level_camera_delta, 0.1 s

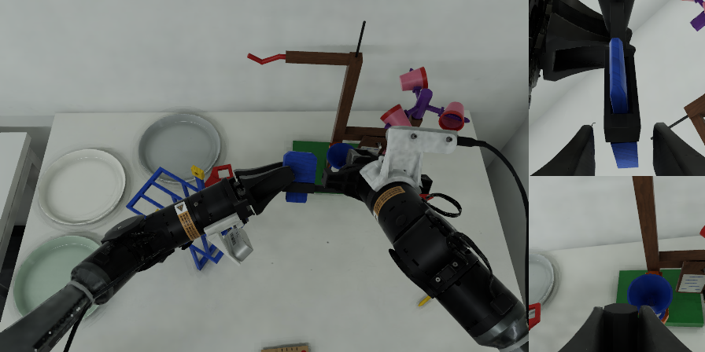R 135 574 355, -14 55 82, 98 20 4, 16. L 22 572 330, 90 -15 41, -18 72 66, 29. Camera 912, 0 87 50, 100 0 0

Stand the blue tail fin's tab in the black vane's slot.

R500500500500500500485 L488500495501500500499
